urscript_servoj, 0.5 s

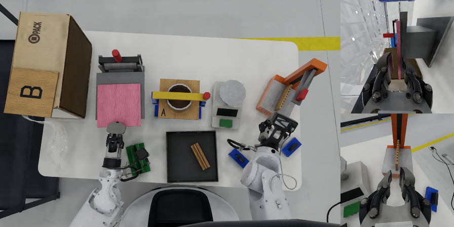R joints -82 -88 85 -92 -79 30 3, 426 -333 108, 83 -42 -36, -46 -89 -2, 19. L joints 78 -63 -57 -80 166 34 -24, 411 216 119, 99 -14 -2, -2 0 -100, 22. Camera 300 40 983, 17 0 -99, -3 -100 0
servoj([-1.4350, -1.5401, 1.4884, -1.6074, -1.3750, 0.5246, 0.0562]) # right
rq_move(213) # right
servoj([1.3651, -1.1042, -0.9994, -1.3889, 2.8911, 0.5911, -0.4184]) # left
rq_move(207) # left

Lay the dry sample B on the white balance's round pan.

servoj([-1.5786, -1.3985, 1.4946, -1.6220, -1.2958, 0.2449, -0.1374]) # right
rq_move(255) # right
servoj([1.3328, -1.0626, -0.9253, -1.3888, 2.8664, 0.6005, -0.4711]) # left
rq_move(201) # left
